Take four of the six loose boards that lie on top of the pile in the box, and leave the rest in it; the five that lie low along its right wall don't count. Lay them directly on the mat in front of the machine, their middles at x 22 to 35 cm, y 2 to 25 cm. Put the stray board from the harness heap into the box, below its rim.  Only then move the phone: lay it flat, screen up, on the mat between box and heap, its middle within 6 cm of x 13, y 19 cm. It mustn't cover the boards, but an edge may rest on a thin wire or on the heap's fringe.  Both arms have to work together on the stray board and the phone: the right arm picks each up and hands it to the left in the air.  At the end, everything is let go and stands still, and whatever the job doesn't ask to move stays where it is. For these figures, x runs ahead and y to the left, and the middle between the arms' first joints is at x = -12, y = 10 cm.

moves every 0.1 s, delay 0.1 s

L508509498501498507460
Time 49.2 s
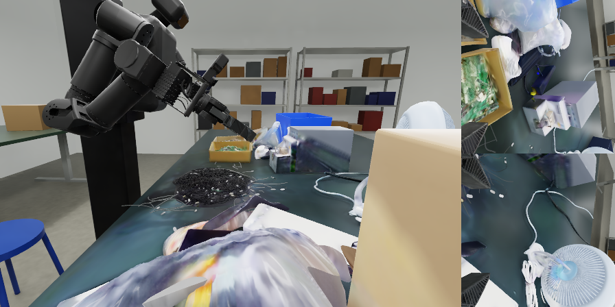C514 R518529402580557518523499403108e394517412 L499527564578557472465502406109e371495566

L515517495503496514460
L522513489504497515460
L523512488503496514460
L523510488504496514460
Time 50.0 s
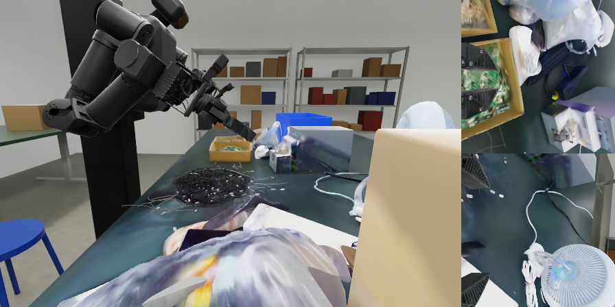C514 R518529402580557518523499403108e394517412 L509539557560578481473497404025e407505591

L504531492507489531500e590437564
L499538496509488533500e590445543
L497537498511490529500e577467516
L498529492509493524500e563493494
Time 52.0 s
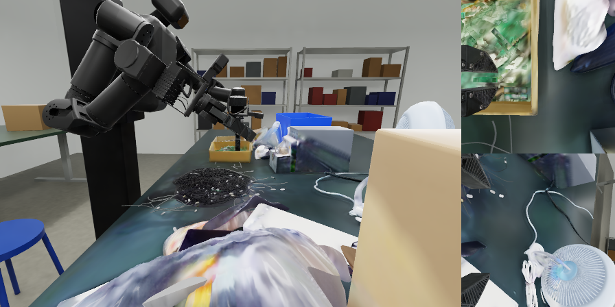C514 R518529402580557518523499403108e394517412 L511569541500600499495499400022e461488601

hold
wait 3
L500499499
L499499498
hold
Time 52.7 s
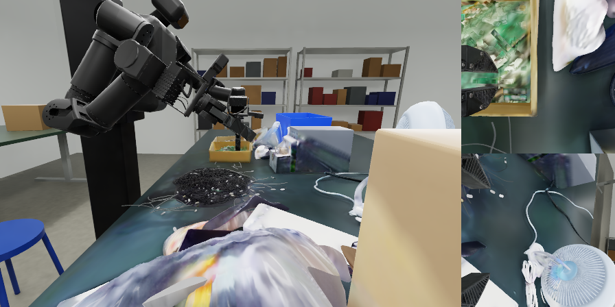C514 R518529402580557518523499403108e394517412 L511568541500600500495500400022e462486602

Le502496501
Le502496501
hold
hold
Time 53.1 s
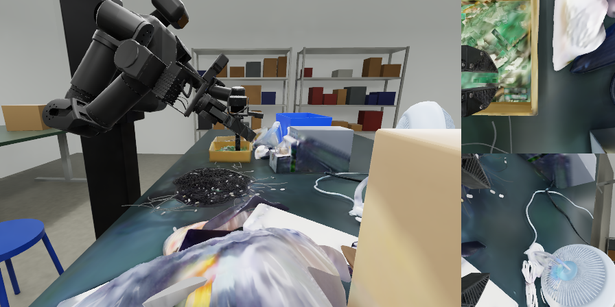C514 R518529402580557518523499403108e394517412 L511568541500600500495500400022e462486602

hold
hold
L499500500500500500484
L500500501500500500484
L500500500500500500489
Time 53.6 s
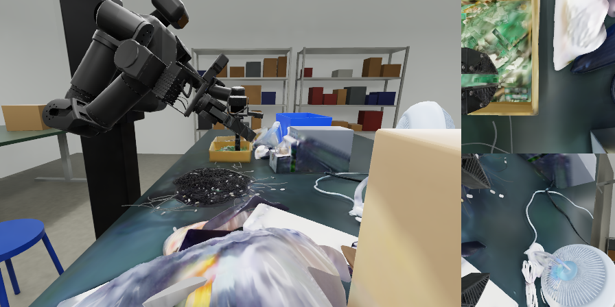C514 R518529402580557518523499403108e394517412 L510568541500600500495500400013e462486602

hold
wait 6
L500490500
L500480500
L507479493
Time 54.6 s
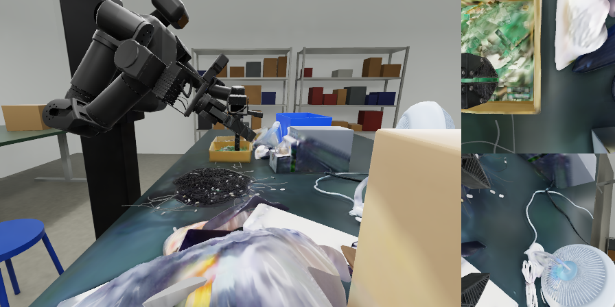C514 R518529402580557518523499403108e394517412 L510566540499600500495500400008e463485602

L511482486
L513488476e522494489
L515493474e525494486
L516496473
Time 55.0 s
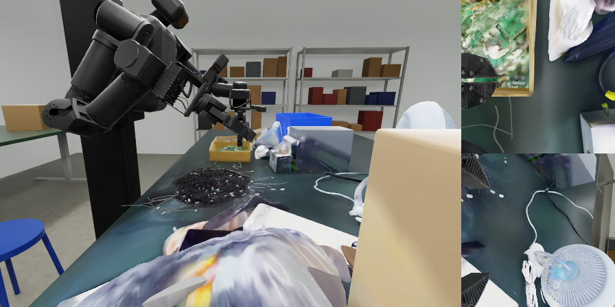C514 R518529402580557518523499403108e394517412 L513560534500600500496500400008e467484599

L516499472
L514505474
L513510477e521496481
L511517481e520494483
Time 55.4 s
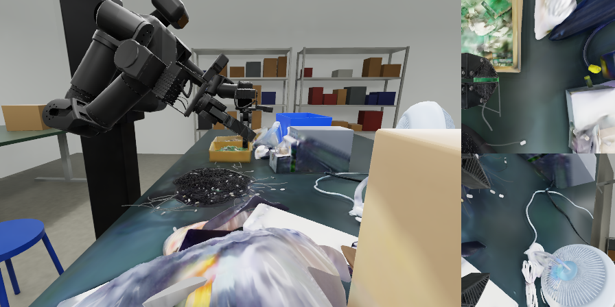C514 R518529402580557518523499403108e394517412 L519561523500600499495499400008e476486591

L510521485
L507524488
L504523491
L501520494e507500490
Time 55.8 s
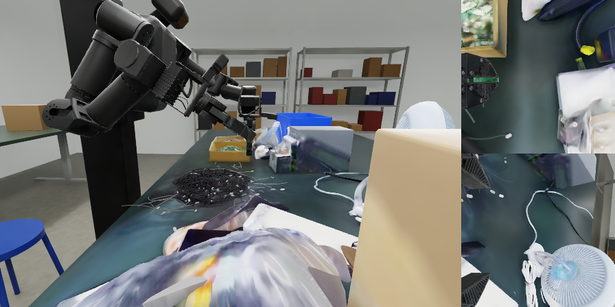C514 R518529402580557518523499403108e394517412 L523569517501600500495500400008e481485585

L499512496e507495495
L502508499
L502509498
L501510498
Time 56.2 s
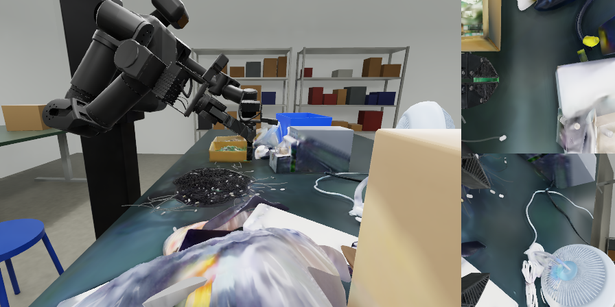C514 R518529402580557518523499403108e394517412 L524574515500600500495500400008e483485583

L499509498
L499508499
L499507499e504497498
L499507499e504496498
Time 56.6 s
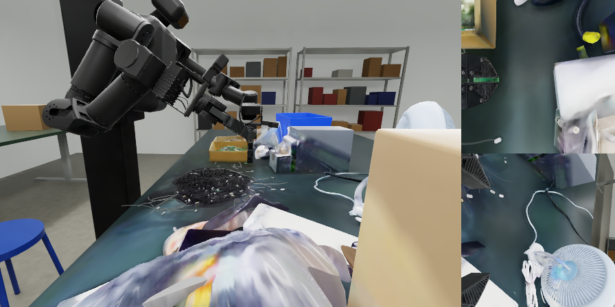C514 R518529402580557518523499403108e394517412 L524577515500600500495500400008e483486581

L501505499
L501505499
L500503499
hold
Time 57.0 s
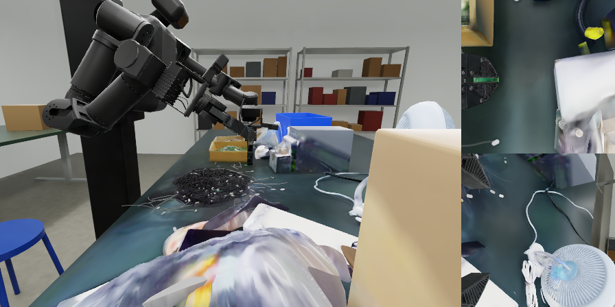C514 R518529402580557518523499403108e394517412 L524579515500600500495500400008e484485580

hold
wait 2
L499501499500500500514
L500500499500500500514
L499486502500503500512
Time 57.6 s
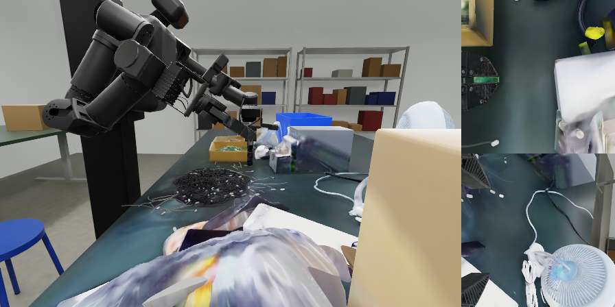C514 R518529402580557518523499403108e394517412 L524579514500600500495500400013e484485581

L499472505500506500505
L503464510500509499500
L503464512500512499500
L501468516500514499500
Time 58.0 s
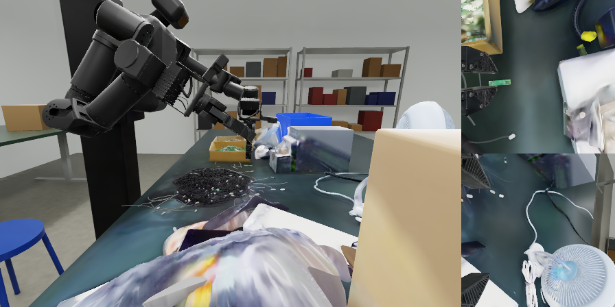C514 R518529402580557518523499403108e394517412 L523569517499600500485500401021e485481584

L500472519500515499500
L499480525500515499500
L498486528500515499500e497481514
L497493533500515499500e494485515
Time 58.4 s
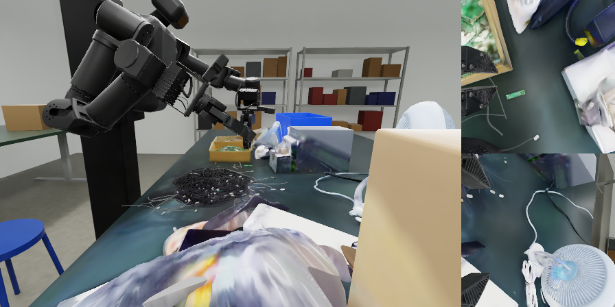C514 R518529402580557518523499403108e394517412 L521560525500600500463499407021e484474589

L497496535500516499500
L495498536501515500500
L496498534500515500500
L496499533500515500500
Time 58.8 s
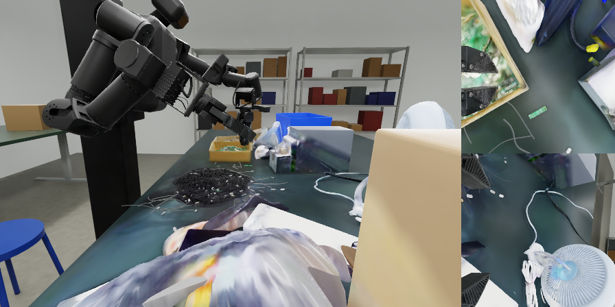C514 R518529402580557518523499403108e394517412 L519560539500600500442500419021e481470595

L495500531500513500500
L496500518500508500500
L497504514500506500500e494491509
L497509513499506500500e494489509
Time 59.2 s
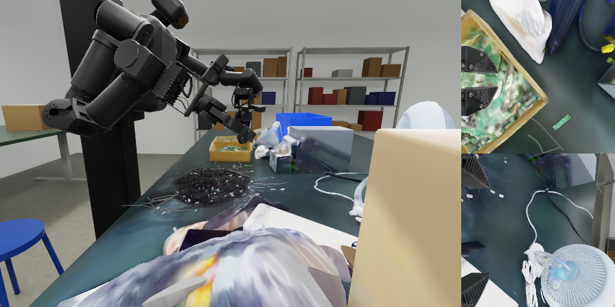C514 R518529402580557518523499403108e394517412 L517560549499600500430500429021e476470599

L499507514501505499500
L499508507501503499500
L499509503
L498510502e501493501
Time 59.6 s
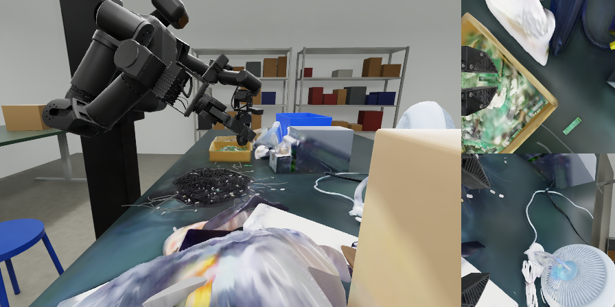C514 R518529402580557518523499403108e394517412 L517564553501600500425501433021e475468601

L499508501e503491501
L501505503
L501504502500501500500
L501504502
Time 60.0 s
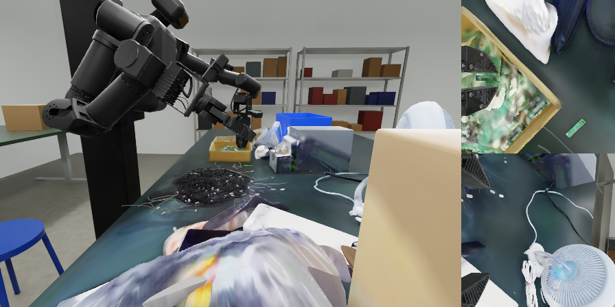C514 R518529402580557518523499403108e394517412 L516567554500600500425500434021e476466601

L500505501
L499505500e502494500
L499503500e503493500
L502499502
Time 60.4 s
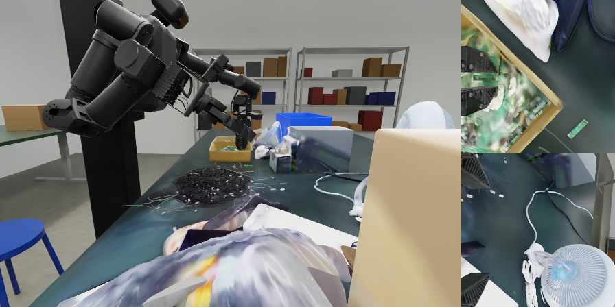C514 R518529402580557518523499403108e394517412 L516569554500600500425500434021e476466601

L502499500
hold
hold
hold
L501499500500500500486
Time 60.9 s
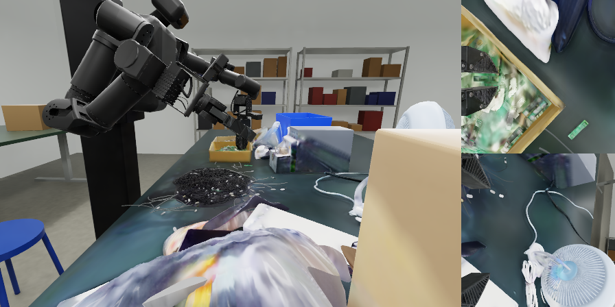C514 R518529402580557518523499403108e394517412 L516569554500600500425500434021e476465601

L501500500500500500486
L500500500500500500490
hold
hold
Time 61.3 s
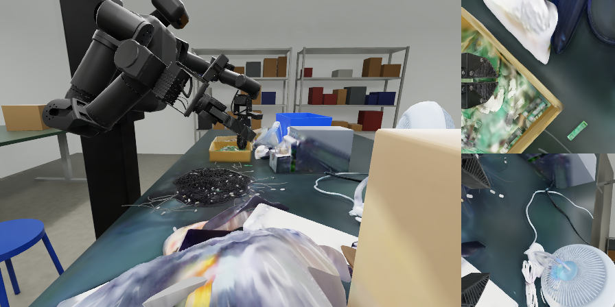C514 R518529402580557518523499403108e394517412 L516569554500600500425500434008e476464601

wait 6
L500490500
L500480500
L509477493500496499500
L513480485500492499500
L516487477500490499500
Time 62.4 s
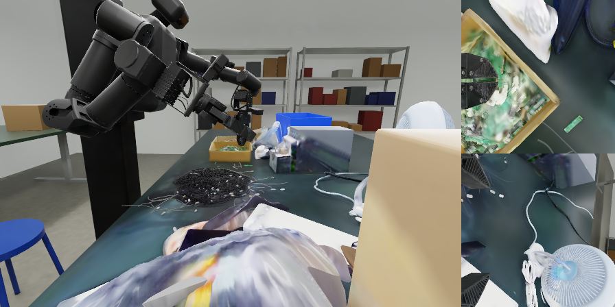C514 R518529402580557518523499403108e394517412 L516562552499600500428499431008e477463600

L518491474500488499500e518493483
L518496472500487499500e519494481
L520498474501486499500
L518499473501486499500
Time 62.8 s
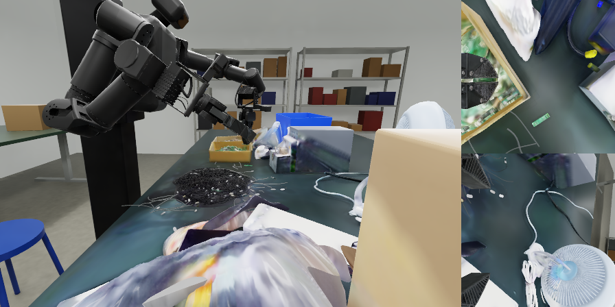C514 R518529402580557518523499403108e394517412 L523559540499600499441499419008e484461594

L518499472501486499500
L517500472501487500500
L517501472500487500500
L516505474500486499500
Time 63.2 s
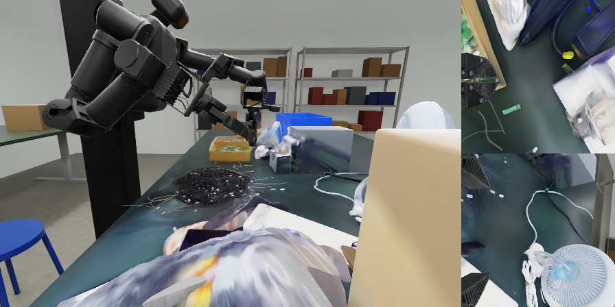C514 R518529402580557518523499403108e394517412 L529559528500600500459499409008e490462586

L514510476501486500500
L510519480501487501500
L509524482500487500500e502522485
L505527488500488500500e499524488
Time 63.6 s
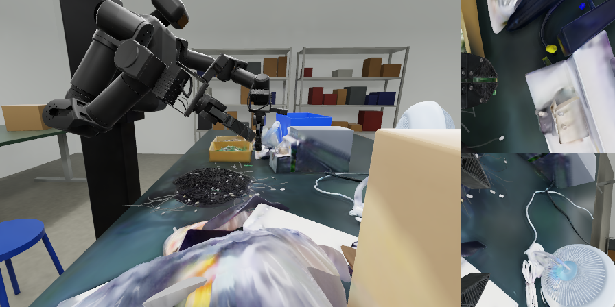C514 R518529402580557518523499403108e394517412 L535564519500600500478500402007e494466578

L503524489500490501500
L503519492500493500500
L502511495500496500500
L501510498
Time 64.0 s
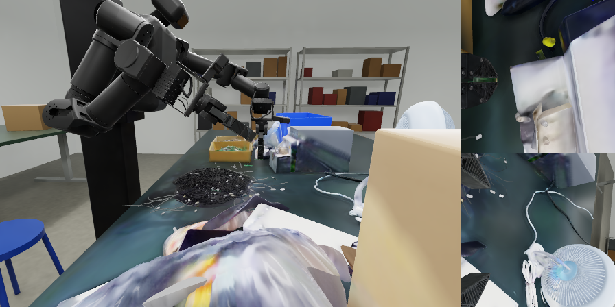C514 R518529402580557518523499403108e394517412 L537572515500600500490500400007e494473574

L502510498500498500500
L501511498
L500509498
L500507498500499500500
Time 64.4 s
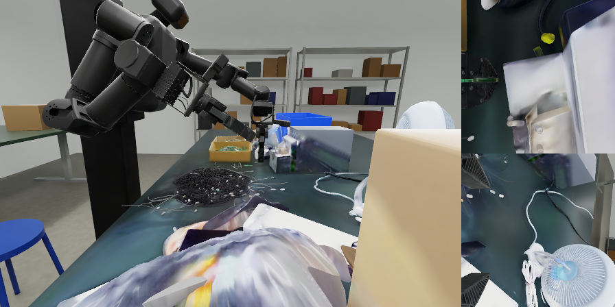C514 R518529402580557518523499403108e394517412 L537576514500600500492500400007e494475572

L500507499
L500507499500498500500
L501506499
L501506499
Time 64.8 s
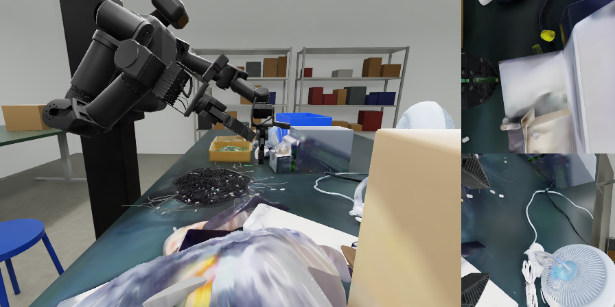C514 R518529402580557518523499403108e394517412 L537578514500600500494500400007e494476571

L500504499
L499502500
hold
hold
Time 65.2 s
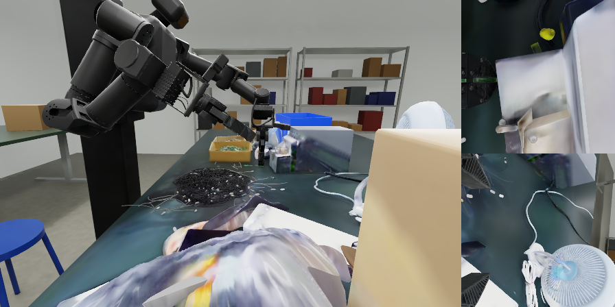C514 R518529402580557518523499403108e394517412 L538579514500600500495500400007e494476571

hold
L500500499500500500514
L500500499500500500514
L497487502500499500511
L495474505500497500505
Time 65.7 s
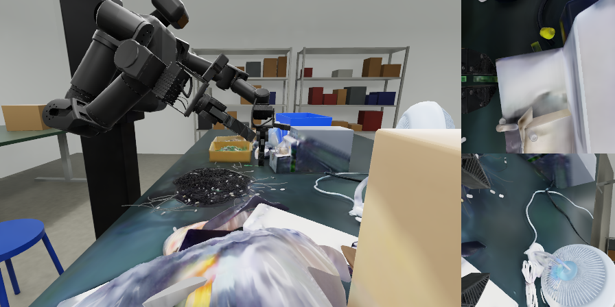C514 R518529402580557518523499403108e394517412 L537579514500600500495500400018e493476572

L494468508500496499500
L491469509500495499500
L486472511500494500500
L485473512499494499500
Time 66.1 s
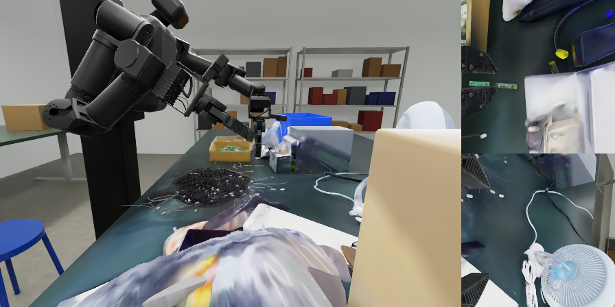C514 R518529402580557518523499403108e394517412 L533568517499600501502501400021e490472581

L483478514499494499500
L481482516500494500500
L478489518500494500500
L476494519500493500500
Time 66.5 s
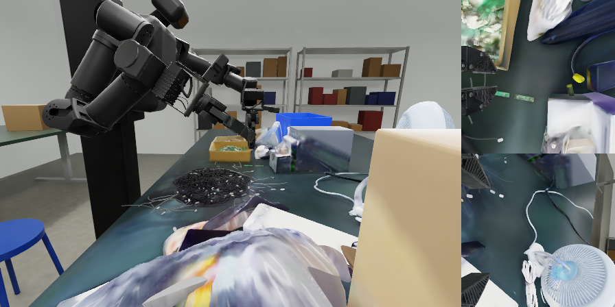C514 R518529402580557518523499403108e394517412 L525560524500600500511500401021e484470592

L473498521500493500500
L473499521500494500500
L473500521500494500500
L472501521500494500500
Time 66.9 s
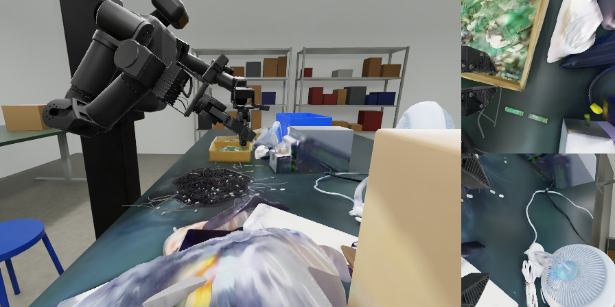C514 R518529402580557518523499403108e394517412 L515559532500600500520500402021e474468601

L471501521500493501500
L473501520500494501500
L483500512500496500500
L487503510500497500500
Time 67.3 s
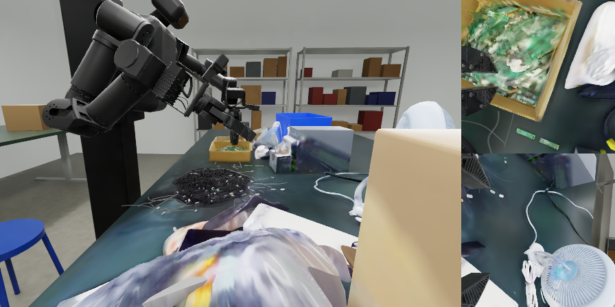C514 R518529402580557518523499403108e394517412 L505559540500600500529500404021e464466609

L487505510500497500500
L486506511500497500500
L491503505
L495505503
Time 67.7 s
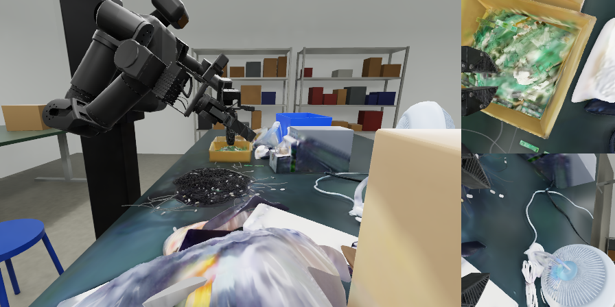C514 R518529402580557518523499403108e394517412 L500561543501600500532500405021e459466612

L497507502500499500500
L497508503
L498507503
L498506503
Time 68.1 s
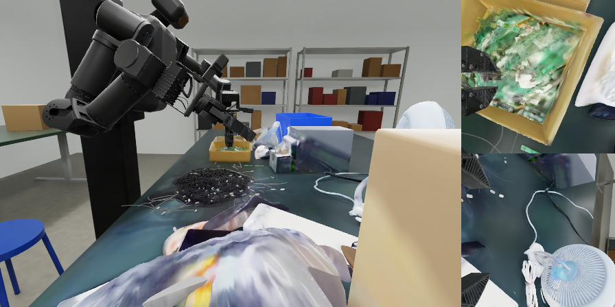C514 R518529402580557518523499403108e394517412 L499563544501600500533500406021e458466612

L498505502500499501500
L498505502
L499505502
L499503501
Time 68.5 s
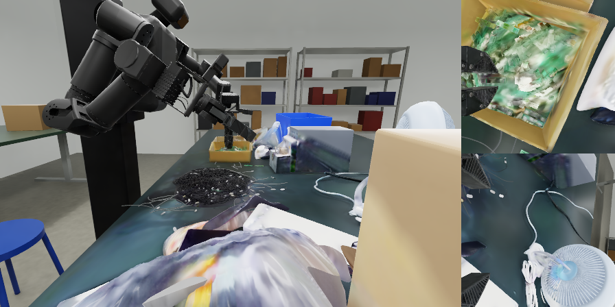C514 R518529402580557518523499403108e394517412 L498565545500600500534500406021e458466612

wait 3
L500501499
L500501498
hold
hold
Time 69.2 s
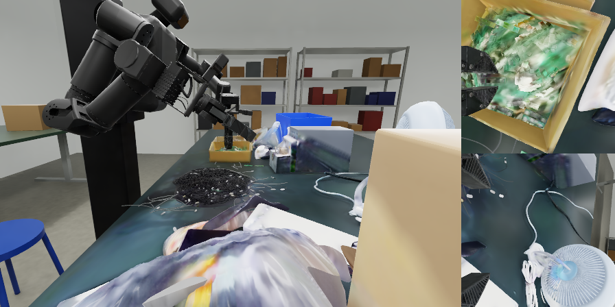C514 R518529402580557518523499403108e394517412 L498566545500600500534500406021e458467612

hold
hold
L500500500500499500486
L500500500500499500486
L499500500500500500490
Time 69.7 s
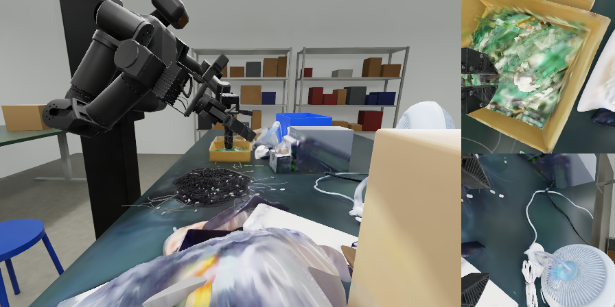C514 R518529402580557518523499403108e394517412 L498566545500600500534500406013e458467612

hold
hold
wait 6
R498504503499497502460 L500490500
R496508506498495504460 L500480500
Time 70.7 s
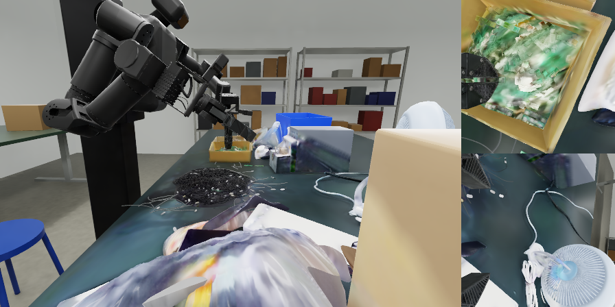C514 R518529403580558518523499403106e394516411 L498566545499600500534500406008e459467612

R495512507497494505460 L509479493500502499500
R495512508498493506460 L515483486500503499500
R495512508498493506460 L520489480499505499500
R495510508497494505460 L524494478499506499500
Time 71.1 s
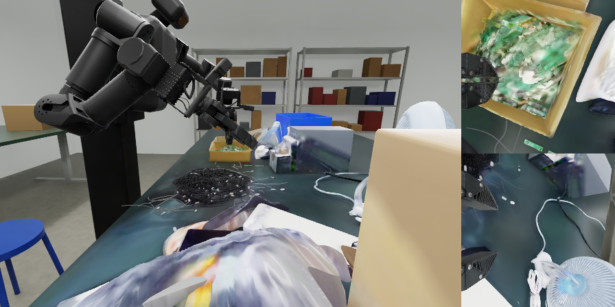C514 R516533405573564523532498405054e394514405 L500559541499600500531501405008e461466611

R495511508497494505474 L525497476500506499500
R495511508497494505488e501490479 L525498475500506499500
R495512507498494505500e502489479 L525498475500506499500
R494512506497493506500 L525498476500506499500
